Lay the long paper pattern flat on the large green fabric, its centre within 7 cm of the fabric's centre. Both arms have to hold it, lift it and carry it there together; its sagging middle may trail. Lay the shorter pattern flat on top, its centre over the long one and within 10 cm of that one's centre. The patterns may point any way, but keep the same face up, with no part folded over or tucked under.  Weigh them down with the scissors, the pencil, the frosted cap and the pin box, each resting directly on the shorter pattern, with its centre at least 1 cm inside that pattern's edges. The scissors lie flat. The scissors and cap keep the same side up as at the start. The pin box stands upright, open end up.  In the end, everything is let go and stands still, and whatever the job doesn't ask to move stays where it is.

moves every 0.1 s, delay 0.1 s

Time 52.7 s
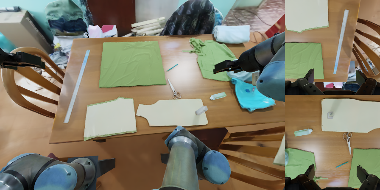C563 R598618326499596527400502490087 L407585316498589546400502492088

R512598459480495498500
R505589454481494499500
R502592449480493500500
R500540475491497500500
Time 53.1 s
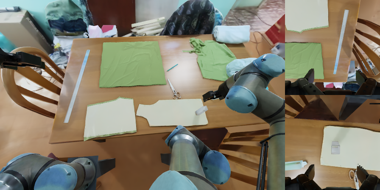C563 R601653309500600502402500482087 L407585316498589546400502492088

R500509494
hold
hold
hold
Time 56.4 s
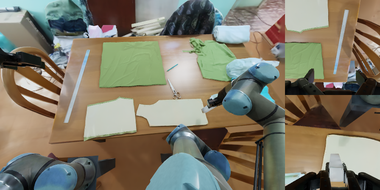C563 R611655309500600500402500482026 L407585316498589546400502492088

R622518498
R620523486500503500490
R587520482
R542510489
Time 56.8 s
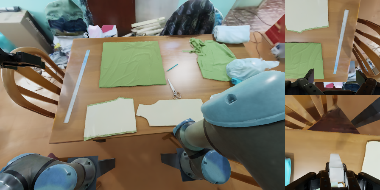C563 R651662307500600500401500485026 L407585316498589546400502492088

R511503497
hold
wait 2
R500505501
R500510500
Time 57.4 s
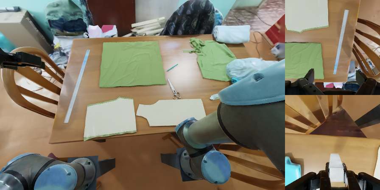C563 R654663306500600500401500485026 L407585316498589546400502492088

R499515500
R499515500
R499512500
R499508500
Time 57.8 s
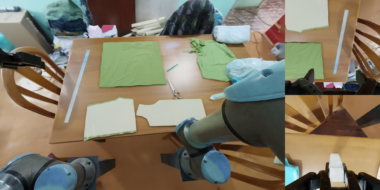C563 R654668306500600500401500485026 L407585316498589546400502492088

R499504500500500500516
R500502500500500500516
R500501500500500500516
R499501500500500501510
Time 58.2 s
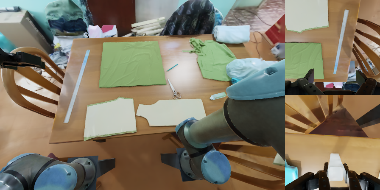C563 R654669306500600500401500485037 L407585316498589546400502492088

R499485500
R499470500
R497454500
R492452501
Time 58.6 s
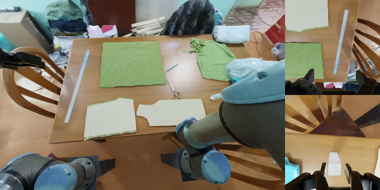C563 R653661306499600500401499485042 L407585316498589546400502492088

R485450502
R480451504
R480458503
R483464503
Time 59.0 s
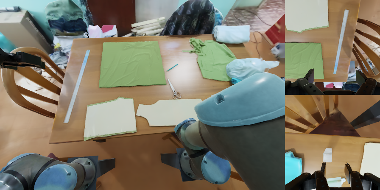C563 R647643307499600500401499485042 L407585316498589546400502492088

R491481501
R496491501
hold
hold
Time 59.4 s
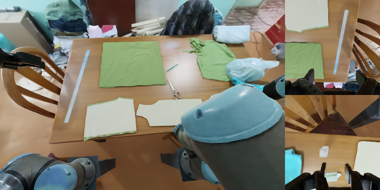C563 R645638307499600500401499485042 L407585316498589546400502492088

R497506502500501499500
R489523507500502499500
R476545513500504500500
R461563515500506500500
R450572513500507500500
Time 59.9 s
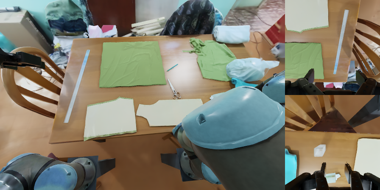C563 R637652311500600500401500490042 L407585316498589546400502492088

R443571507500508500500
R444564500499507501500
R451550496499506500500
R467532495500503500500
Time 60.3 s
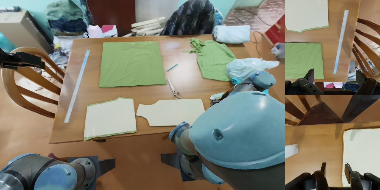C563 R617675312500600500400500499042 L407585316498589546400502492088

R485514497
R496503499
hold
hold
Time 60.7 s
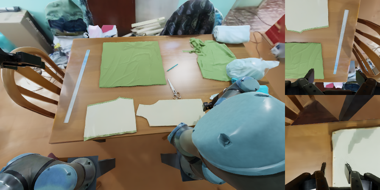C563 R613679311500600500400500500042 L407586316498589546400502492088

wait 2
L506504506499503501500
L525517521496510502500
L553537541493521505500
L583560554489531507500
L609581554487539509500
L577557532491527506500
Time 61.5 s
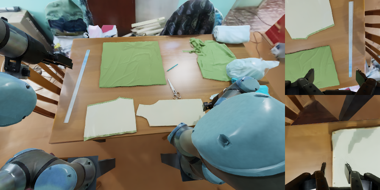C563 R613679311500600500400500500042 L433604334505594535404495526088

L587568522491530507500
L603584511490536508500
L592578508490532507500
L588579492491532507500
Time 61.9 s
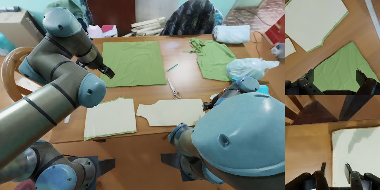C563 R613679311500600500400500500042 L468632340507598520424493564088

L590588479490535508500
L580579479491531507500
L563571471492527506500
L556569465493525505500
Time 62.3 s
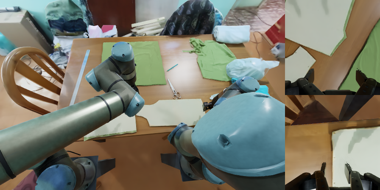C563 R613679311500600500400500500042 L492656334505600508449495586088

L563581456492530507500
L535550469495518504500
L514523485498508502500
L503506496
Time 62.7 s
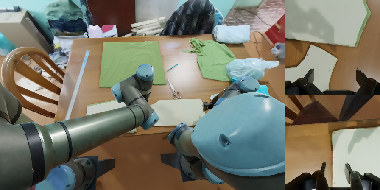C563 R613679311500600500400500500042 L509678322500600500475500597088

hold
hold
hold
R500501500500500500489 L500502500500500500460
R500502500500500500489 L500503500500500500460
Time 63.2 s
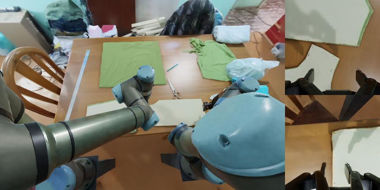C563 R613679311500600500400500500041 L509678322500600500475500597087

R500503501500500500489 L500503500500500500460
R499503500 L499503500500500500460
R499503500 L499503500500500500476
R499503500 L499504500500501500483
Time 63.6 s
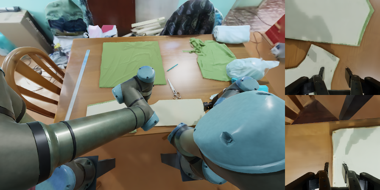C563 R614679312500600500400500500030 L509679322500600500475500597034

R499503500 L499503500
R499503500 L499503500
R499503500 L499503500
R499503500499499500500 L498504500
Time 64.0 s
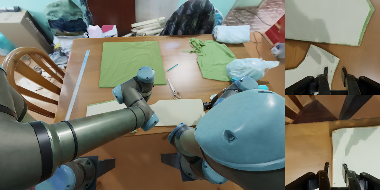C563 R614680312500600500400500500030 L509680322500600500476500597031

R499503500 L498504500
R500503500 L498503500
R500502501 L499503500
R500502501 L499503500
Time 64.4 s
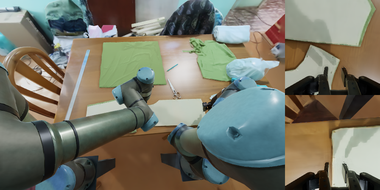C563 R613681312500600500400500499030 L509681322500600500476500597031

R500502500 L499504500
R500503500 L498504500
R500503500 L498504500
R500503500 L498503500
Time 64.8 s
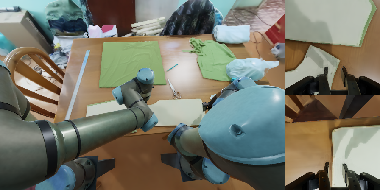C563 R613682312500600500400500499030 L509682322500600500476500597031

R500503499 L499503500
R499503499 L499503500
R499503499 L499504500
R500503500 L499503500
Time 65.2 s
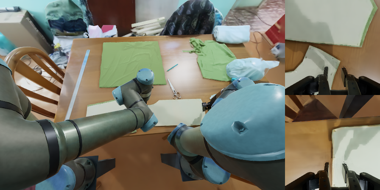C563 R613682312500600500400500499030 L509683322500600500476500597031

R500503500 L499503500
R499503499 L499503500
R499503499 L499504500
R499503499 L499504500
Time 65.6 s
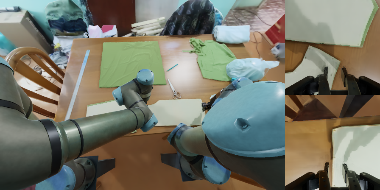C563 R613683312500600500400500499030 L509684322500600500476500597031

R500503500 L499504500
R500503499 L499503500
R500503499 L499503500
R499503499 L499502501
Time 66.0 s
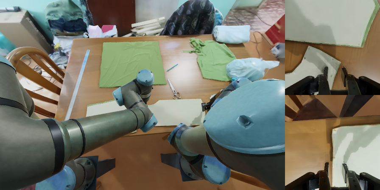C563 R613684312500600500400500499030 L509685322500600500476500597031

R500502499 L499502500
R500502499 L499502500
R500502499
R500503499 L499502500
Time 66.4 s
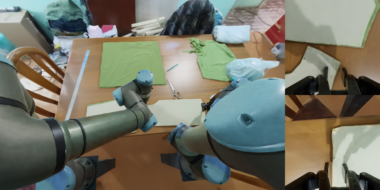C563 R613684312500600500400500499030 L509686322500600500476500597031

R500502499 L499502500
R500502500 L499502500
L499502500
R500502500 L499502500
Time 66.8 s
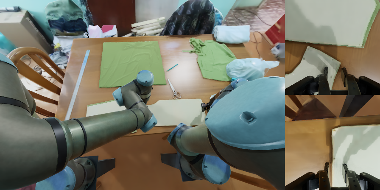C563 R613685312500600500400500499030 L509686322500600500476500597031

L500502500
R500502499 L500502500
R500502499 L500502500
R500502500
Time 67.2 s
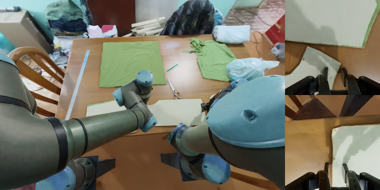C563 R613685312500600500400500499030 L509687322500600500476500597031

R500502500 L500502500
hold
R500502500 L500502500
L500502500
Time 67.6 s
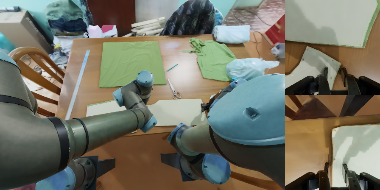C563 R613686312500600500400500499030 L509687322500600500476500597031

R500500500 L500500500
R500500500
hold
L500498500
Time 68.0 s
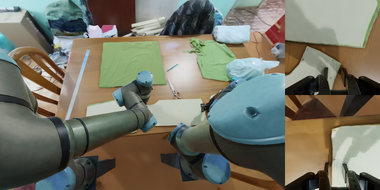C563 R613686312500600499400500499030 L509687322500600500476500597031

L500497500
L501496501
L502497501
L501498501
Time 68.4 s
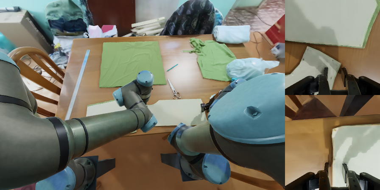C563 R613686312500600500400500499030 L509686322500600500476500597031

hold
hold
R500500500500500500470 L500498500500500500469
R500500499500499500470 L499497500500500500469
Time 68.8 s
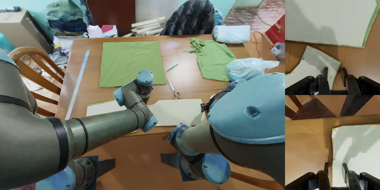C563 R613686312500600500400500499029 L509686322500600500476500597030

R500500499500499500471 L499497500500500500470
R500500499500499500486 L500498500501500499486
R500501500500500500492 L501499500500499499490
R500501500500500500492 L501500500500499500490
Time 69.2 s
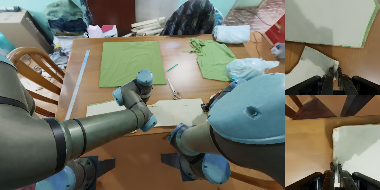C563 R613686312500600499400500498008 L508686322500600501476500597010

R498486500500500500492 L502486500500500500490
R497472500 L503473500
R498453501 L504454500
R500447501 L503446500
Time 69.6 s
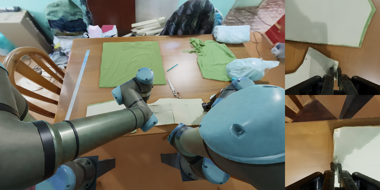C563 R612678312500600499400500498008 L509678322500600500476500597009

R500462501 L501462500
R500484501 L501483500
hold
hold
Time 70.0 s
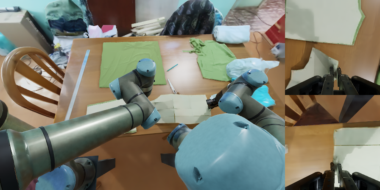C563 R613669312500600499400500498008 L509668322500600501476499597009

hold
hold
hold
hold
hold
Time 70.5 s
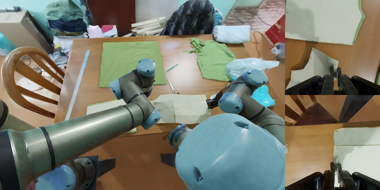C563 R612669312500600499400500498008 L509668322500600501476500597009

hold
hold
hold
hold
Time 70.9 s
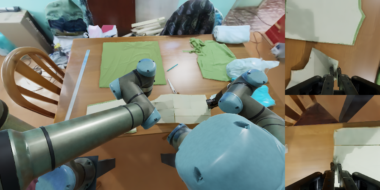C563 R612669312500600499400500498008 L509668322500600501476500597009

hold
hold
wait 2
R493491510 L493491510
R487482521 L486483521
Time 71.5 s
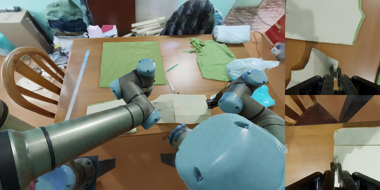C563 R612668313500600499400500498008 L509668322500600501476500597009

R479471534 L477472534
R476468538 L474468538
R473466541 L472464541
R473466540 L472465540
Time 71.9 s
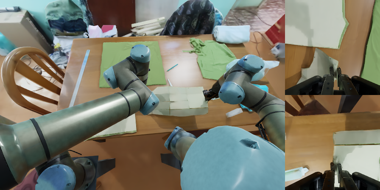C563 R603657326500600499400500498008 L500657335500600500476500597009

R473465540 L472465541
R474465540 L472466541
R474465541 L472466541
R474466541 L472466540
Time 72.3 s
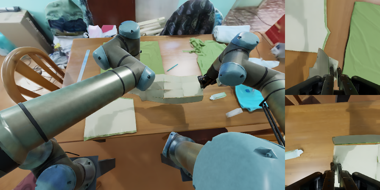C563 R593645340500600499400500498008 L491644350500600501476499597009

R473465541 L472466540
R473466540 L472466540
R478471534 L476472534
R483477527 L481478527
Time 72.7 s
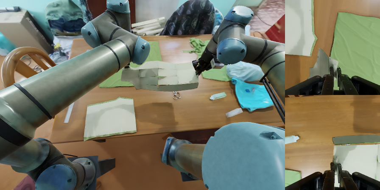C563 R585634353500600499400500498008 L482633363500600501476499597009

R488488519 L486489519
R489495516 L488495516
R491500514 L489501514
R492499514 L490501513
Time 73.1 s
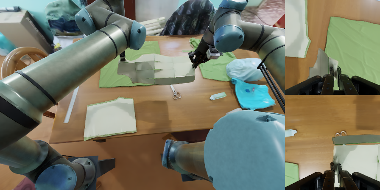C563 R579630361500600499400500498008 L477629371500600501476499597009

R492501514 L491503513
R492504513 L491505512
R492506513 L490506513
R493505512 L490506512
